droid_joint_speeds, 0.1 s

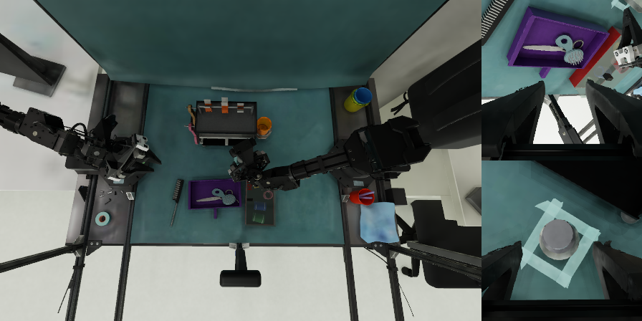R joints 14 24 16 -46 50 104, 6 -12 42, 50 28 -82, 50 -86 1, 58. L joints -21 -56 54 9 57 -144, -50 268 211, -9 -57 -81, 53 -72 45, 34. Camera -154 5 783, 21 -1 -98, 1 -100 1

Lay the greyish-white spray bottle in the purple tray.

[-0.04, 0.08, -0.01, -0.03, -0.06, 0.04, 0.13, 0.00, 0.00, 0.00, 0.00, 0.00, 0.00, 0.50]
